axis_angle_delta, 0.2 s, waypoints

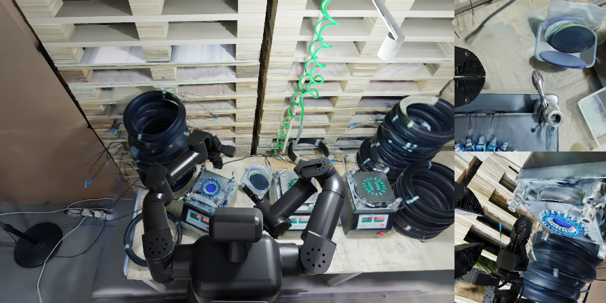R 367 -72 387, 83 47 -31, 3 50 87, 35. L 570 61 269, -3 -20 -98, -91 40 -5, 0. Camera -197 29 1518, 57 -1 -82, -1 -100 0

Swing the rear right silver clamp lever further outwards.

right position: 0.0 0.0 0.0; rotation: -0.25 -0.96 0.13 0.1; gripper: 3.6
left position: -1.8 -3.4 -0.2; rotation: -0.63 -0.53 -0.57 1.6
